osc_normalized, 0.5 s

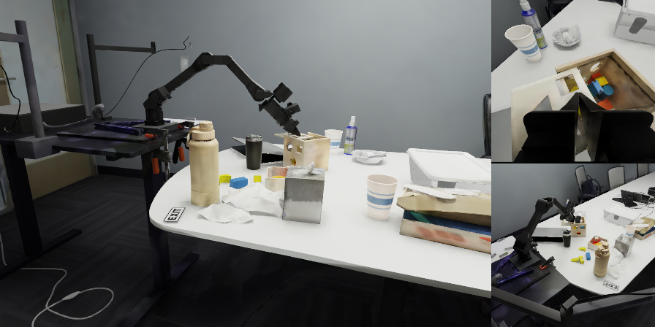R 591 186 143, 65 31 -70, 43 -90 0, 0. Camera 827 -1191 421, -31 91 -29, 95 33 0

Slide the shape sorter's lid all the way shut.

[0.322, -0.280, 0.001, 0.000, 0.000, 0.000, 1.00]
